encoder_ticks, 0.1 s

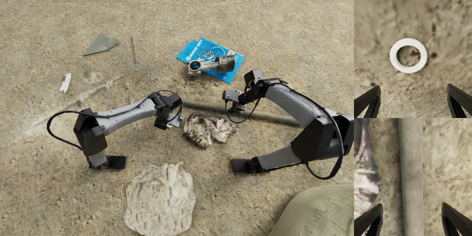R joints 9 103 73 -54 -16 -70, 335 -299 75, 5 30 -95, 98 -18 0, 73. L joints -53 120 94 -64 -1 55, 243 82 53, 1 1 -100, -95 31 -1, 84. Camera 51 0 722, 30 2 -96, 2 -100 -1
2148,3222,2880,1432,1862,1256,73,1446,3419,3118,1324,2039,2675,84

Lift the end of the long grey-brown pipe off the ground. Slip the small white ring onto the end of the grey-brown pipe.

2125,3218,2881,1419,1836,1223,75,1433,3453,3164,1309,2044,2701,84
